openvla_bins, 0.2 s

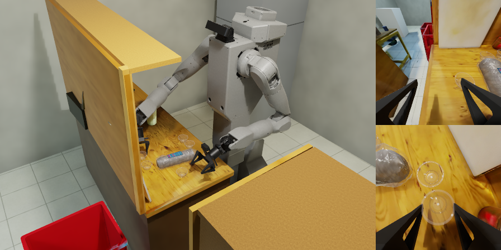R -276 171 1959, 13 99 5, -97 14 -21, 63. L 52 227 1773, -77 60 -20, -55 -47 69, 90. Camera 1292, 0 -83 -56

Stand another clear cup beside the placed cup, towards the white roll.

127 131 129 128 128 128 166 128 128 128 128 128 128 253
